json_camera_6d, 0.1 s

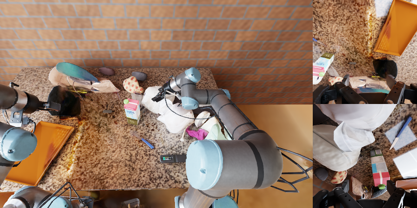R -3 -55 980, -60 27 75, -44 68 -59, 87. L -481 23 706, -3 19 98, -100 -1 -3, 87. Camera 998, 2 -64 -77
{"right": {"position": [-0.003, -0.055, 0.980], "rotation": [0.675, 0.681, 0.285, -0.436, 0.679, -0.591], "gripper": 0.087}, "left": {"position": [-0.481, 0.023, 0.706], "rotation": [-0.004, 0.982, -0.190, -0.999, -0.010, -0.033], "gripper": 0.087}}

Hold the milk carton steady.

{"right": {"position": [-0.098, -0.017, 1.005], "rotation": [0.699, 0.590, 0.405, -0.259, 0.737, -0.625], "gripper": 0.087}, "left": {"position": [-0.481, 0.023, 0.706], "rotation": [-0.004, 0.982, -0.190, -0.999, -0.010, -0.033], "gripper": 0.087}}
